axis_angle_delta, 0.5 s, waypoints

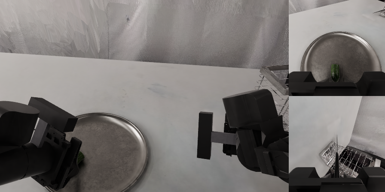R 333 -295 117, 76 -40 -50, 56 4 82, 36. L 276 152 22, 67 -41 -62, -52 -85 0, 42. Camera -9 16 464, 78 -5 -62, 0 -100 8

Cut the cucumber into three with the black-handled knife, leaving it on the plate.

right position: 0.8 -1.0 -0.6; rotation: 0.48 0.14 0.87 2.2; gripper: 3.7
left position: 1.6 -0.6 0.0; rotation: -0.53 -0.61 0.59 2.4; gripper: 4.4
